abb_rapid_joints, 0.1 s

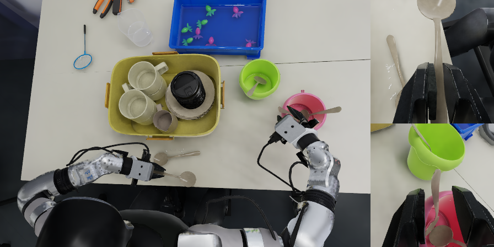R joints -10 -80 27 31 47 -29 34, 295 -333 130, 76 36 -54, 62 -66 42, 32. L joints -36 63 -57 -38 -25 27 -38, 131 17 93, -17 -72 -67, -98 21 2, 9. Camera 149 -200 874, 16 18 -97, 1 -98 -18
T_ROB_R: MoveAbsJ [-10.3,-79.5,27.1,31.0,46.8,-29.3,34.0], vmax, fine, tool0;
T_ROB_R: g_MoveTo 32.0;
T_ROB_L: MoveAbsJ [-36.3,63.0,-57.3,-37.8,-24.8,26.7,-38.4], vmax, fine, tool0;
T_ROB_L: g_MoveTo 9.5;

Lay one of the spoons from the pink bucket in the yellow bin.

T_ROB_R: MoveAbsJ [-14.5,-76.9,28.7,33.0,43.9,-27.4,34.1], vmax, fine, tool0;
T_ROB_R: g_MoveTo 31.9;
T_ROB_L: MoveAbsJ [-41.2,65.7,-53.5,-41.3,-31.9,29.3,-44.4], vmax, fine, tool0;
T_ROB_L: g_MoveTo 0.0;
